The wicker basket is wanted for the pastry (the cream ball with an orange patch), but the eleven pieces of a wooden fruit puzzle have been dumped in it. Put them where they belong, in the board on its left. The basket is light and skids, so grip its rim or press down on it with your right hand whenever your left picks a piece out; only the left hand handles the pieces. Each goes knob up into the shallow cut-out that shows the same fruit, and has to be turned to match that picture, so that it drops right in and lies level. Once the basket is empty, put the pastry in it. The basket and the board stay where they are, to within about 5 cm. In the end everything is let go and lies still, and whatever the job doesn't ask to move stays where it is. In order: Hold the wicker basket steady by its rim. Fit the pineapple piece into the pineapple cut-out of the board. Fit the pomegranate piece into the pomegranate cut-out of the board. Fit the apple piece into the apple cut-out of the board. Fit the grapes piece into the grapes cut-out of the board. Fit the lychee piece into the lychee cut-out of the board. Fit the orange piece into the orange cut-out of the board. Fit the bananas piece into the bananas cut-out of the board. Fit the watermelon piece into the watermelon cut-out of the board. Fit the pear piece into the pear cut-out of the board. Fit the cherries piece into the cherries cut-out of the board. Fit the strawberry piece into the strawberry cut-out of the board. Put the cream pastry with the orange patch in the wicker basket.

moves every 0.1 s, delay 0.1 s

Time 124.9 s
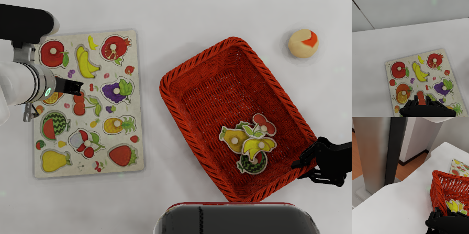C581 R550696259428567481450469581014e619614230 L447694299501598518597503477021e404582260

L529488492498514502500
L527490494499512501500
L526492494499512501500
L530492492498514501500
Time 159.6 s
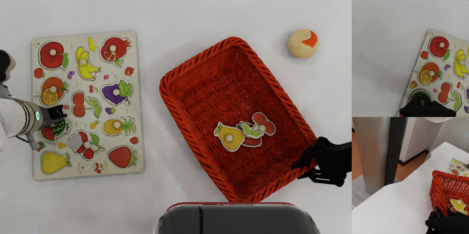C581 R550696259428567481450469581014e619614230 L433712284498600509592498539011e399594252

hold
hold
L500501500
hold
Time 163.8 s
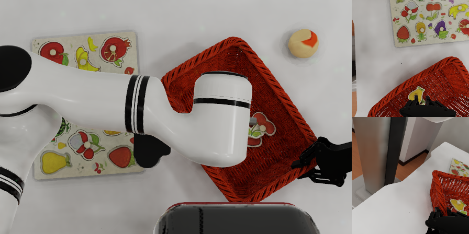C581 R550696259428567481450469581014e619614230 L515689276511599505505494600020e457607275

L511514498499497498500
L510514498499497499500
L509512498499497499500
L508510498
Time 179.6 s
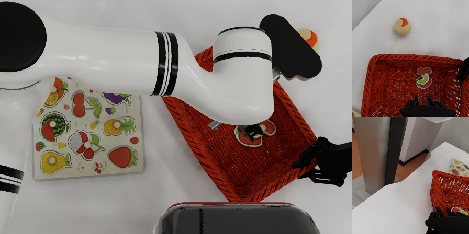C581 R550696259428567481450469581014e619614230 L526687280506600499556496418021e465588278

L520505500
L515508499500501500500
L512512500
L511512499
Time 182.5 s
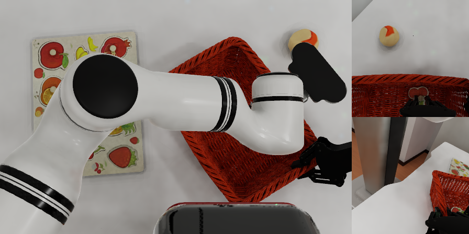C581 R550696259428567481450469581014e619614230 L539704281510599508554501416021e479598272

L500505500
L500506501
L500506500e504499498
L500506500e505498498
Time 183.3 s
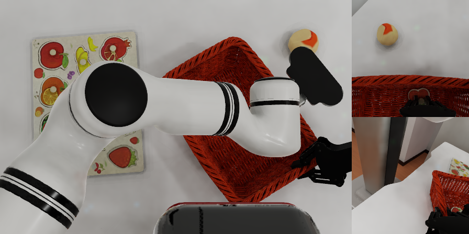C581 R550696259428567481450469581014e619614230 L539708281510599508554502416018e480599271

L499502499500500500489
L499501500500500500491
L500500500500500500492
L500500501500499500495
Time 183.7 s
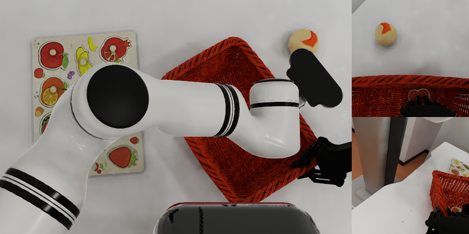C581 R550696259428567481450469581014e619614230 L539708281510599508554502416012e480599270

L500500501500499500495
hold
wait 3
L500498500
L500496500
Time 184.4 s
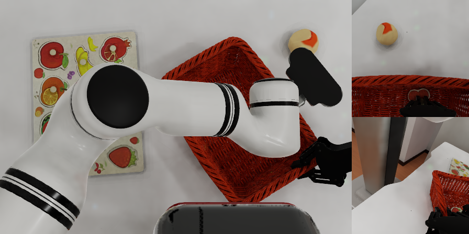C581 R550696259428567481450469581014e619614230 L539708281510599508554501416012e480599271

L500490500
L500485501
L499480503500497500490
L498478504500494501490
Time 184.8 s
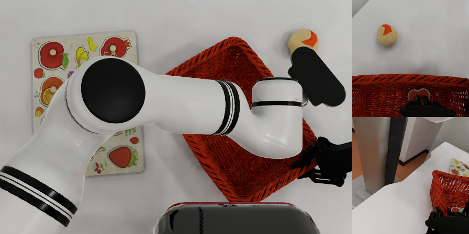C581 R550696259428567481450469581014e619614230 L539703280510599508556501417012e480595272

L495476504500489501490
L492475503499486502490
L487475506499484502490
L484475506499482502490
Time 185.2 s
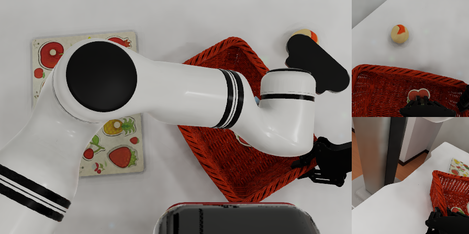C581 R550696259428567481450469581014e619614230 L536694281506600507571501430012e478589274

L479477506500482502490
L477479507500482502490
L474483508500482502490
L473485508500481502490
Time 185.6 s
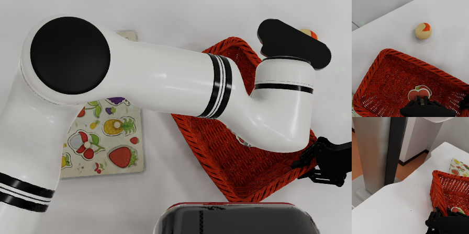C581 R550696259428567481450469581014e619614230 L527686282501600507588502452012e474582276

L472489507500482503490
L470491508500482503490
L469493506501481502490
L468494507501481502490
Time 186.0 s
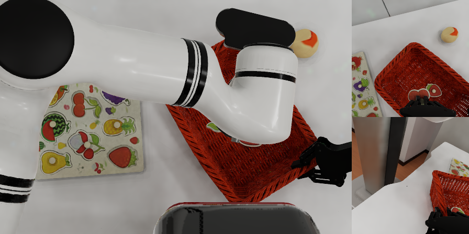C581 R550696259428567481450469581014e619614230 L516682284496600506597505478012e468578278

L469496507501482503490e481502504
L469497507501481503490e481504504
L469499505501481503490
L469499507502481503490
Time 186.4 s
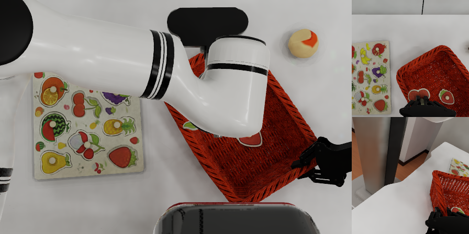C581 R550696259428567481450469581014e619614230 L504681286491599506599509505012e461578280

L469501507502482503490
L469502506502482502490
L469503506502482502490
L468503506502481503490
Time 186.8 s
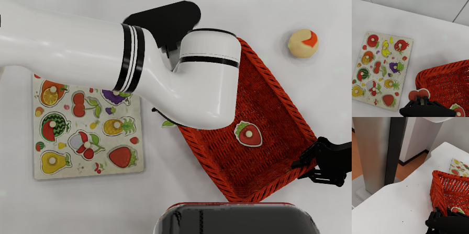C581 R550696259428567481450469581014e619614230 L492682288486599505594511532012e455578280

L469504506503481503490e483508501
L469505505503482503490e483510500
L469507505503482503490
L469508505503482503490
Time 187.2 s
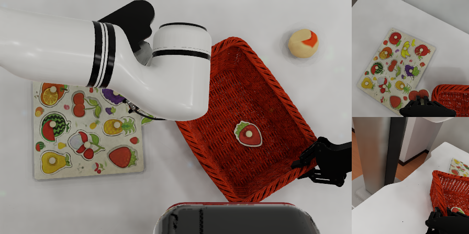C581 R550696259428567481450469581014e619614230 L480684290481598505581513557012e449580281

L470509505504482503490
L470509505504482503490
L471510504504482503490
L471512504504481503490
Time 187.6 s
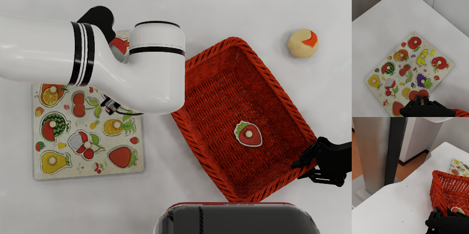C581 R550696259428567481450469581014e619614230 L469688292476597505563512577012e445582280

L472514504504482503490
L473515504505482503490e488517497
L476517503505482503490e490519497
L476519502504482503490
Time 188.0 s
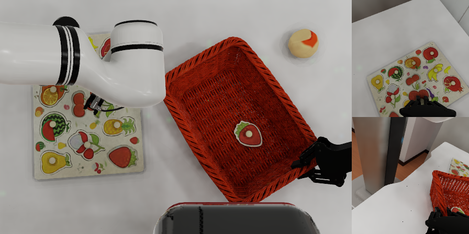C581 R550696259428567481450469581014e619614230 L458694294471596504539508592012e441587279

L478521502504483503490
L483521501504485503490
L490515499503490502490
L495513499502495501490
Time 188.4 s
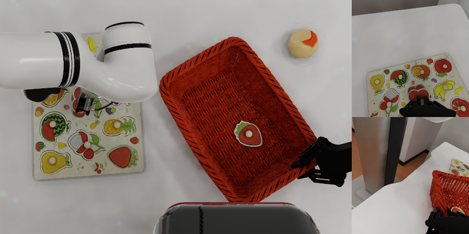C581 R550696259428567481450469581014e619614230 L451701295466594503518503598012e440594278

L495514500501497500490
L496513499501497500490
L497511499
L498509500500498500490
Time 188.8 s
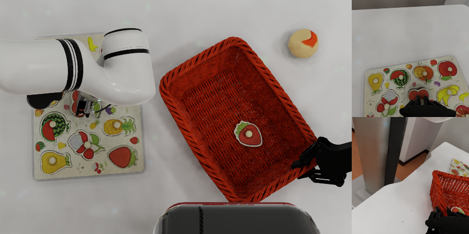C581 R550696259428567481450469581014e619614230 L449706295466594504514501599012e441597278

L498508500
L498507499501498500490
L498507499
L497507500500499501490
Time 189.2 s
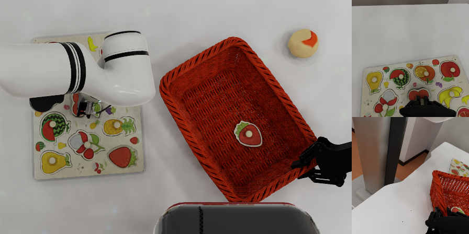C581 R550696259428567481450469581014e619614230 L449708295466594503511501599012e441599277

L498505500
L500502499
hold
hold
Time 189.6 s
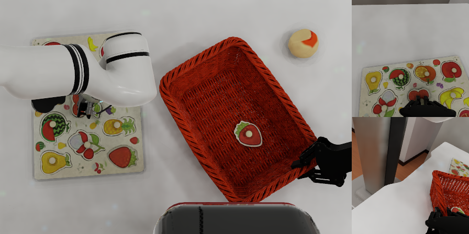C581 R550696259428567481450469581014e619614230 L448709295465594503511501599012e442600277

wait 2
L499501500500500502490
L500501500
L502500499499500502490
hold
L501500501499500503490
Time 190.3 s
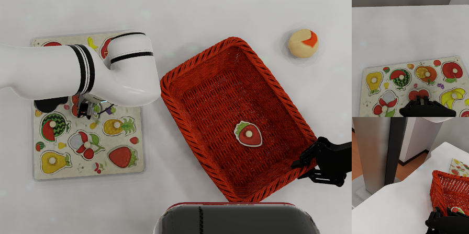C581 R550696259428567481450469581014e619614230 L448710295463593502510502599012e444601277

hold
L502501500500500502490
L501501500499499503490
L501500500499499503490
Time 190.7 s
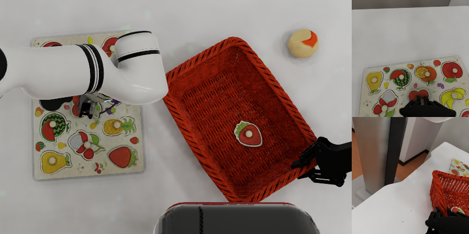C581 R550696259428567481450469581014e619614230 L448710295460591501510504599012e447602277

hold
hold
hold
hold
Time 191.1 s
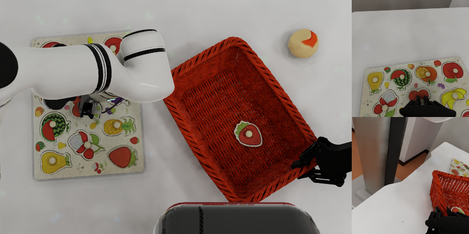C581 R550696259428567481450469581014e619614230 L448710295459591500510504599012e448603277

hold
hold
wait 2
L500501500
hold
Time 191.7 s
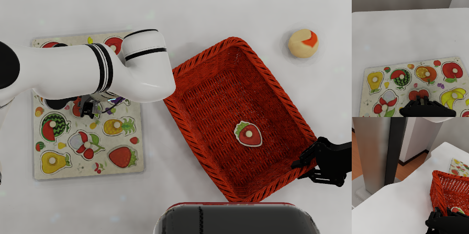C581 R550696259428567481450469581014e619614230 L448710295458591500509504599012e449603277

L500502500
hold
L500502500
L499502500
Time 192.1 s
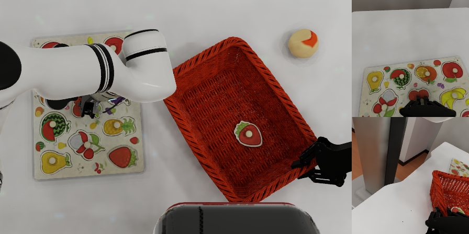C581 R550696259428567481450469581014e619614230 L449710295458591500509504600012e449603277

L499502500
L499502499
L499502499
hold
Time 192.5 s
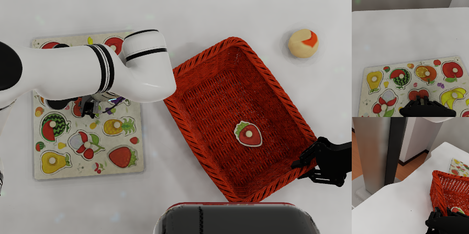C581 R550696259428567481450469581014e619614230 L449711295458591500509504599012e449603277

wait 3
L500500500500500500514
L500500500500500500509
L500500500500500500507
hold
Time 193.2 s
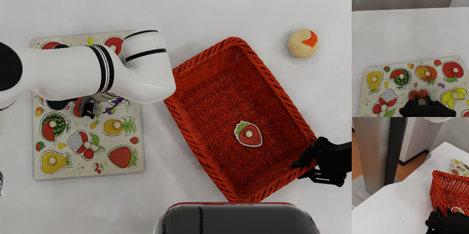C581 R550696259428567481450469581014e619614230 L448711295458591500509504599021e449603277

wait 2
L500494500
L500488500
L502478501500500499500
L504471502500501497500
